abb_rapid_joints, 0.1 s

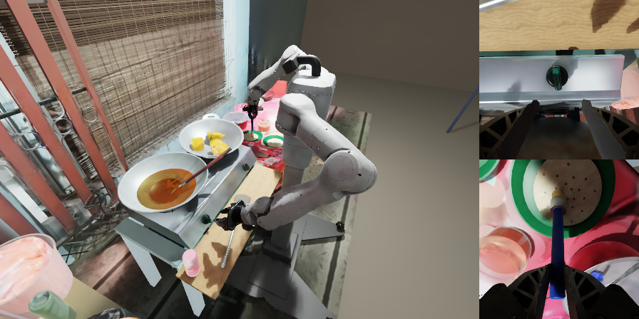R joints 18 -33 -65 -81 -4 -4 41, 415 -478 311, 13 -23 -96, 87 49 0, 15. L joints -5 48 61 -114 131 13 6, 201 420 329, 82 -4 -58, 6 100 1, 56. Camera -119 907 1103, 33 -71 -62, -91 -42 0
T_ROB_R: MoveAbsJ [18.3,-32.9,-65.1,-81.1,-3.5,-3.7,40.6], vmax, fine, tool0;
T_ROB_R: g_MoveTo 14.8;
T_ROB_L: MoveAbsJ [-4.6,48.1,60.5,-114.1,131.5,13.2,5.8], vmax, fine, tool0;
T_ROB_L: g_MoveTo 55.7;

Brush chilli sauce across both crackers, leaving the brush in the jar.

T_ROB_R: MoveAbsJ [17.3,-34.6,-64.1,-81.0,-2.2,-2.8,41.0], vmax, fine, tool0;
T_ROB_R: g_MoveTo 0.0;
T_ROB_L: g_MoveTo 55.6;
